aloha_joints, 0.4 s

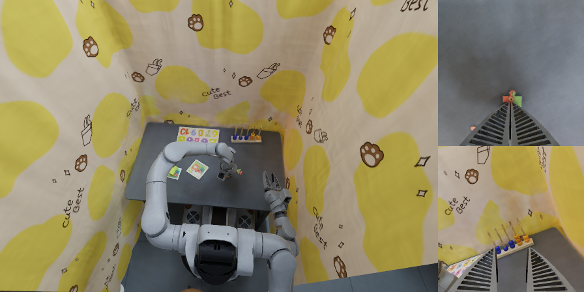R joints -141 -3 23 -153 44 -24 7, 426 -262 212, 97 16 -17, 7 -91 -41, 47. L joints -13 12 121 -82 27 -35 -44, 505 -41 21, 18 -8 -98, 43 90 0, 0. Camera -159 3 1384, 54 2 -84, 8 -100 2
[-0.221, 0.201, 2.109, -1.433, 0.478, -0.604, -0.774, 0.00, -2.461, -0.053, 0.397, -2.677, 0.765, -0.414, 0.130, 0.39]

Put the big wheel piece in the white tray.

[-0.226, 0.205, 2.108, -1.435, 0.473, -0.606, -0.775, 0.00, -2.461, -0.053, 0.397, -2.677, 0.765, -0.414, 0.130, 0.39]
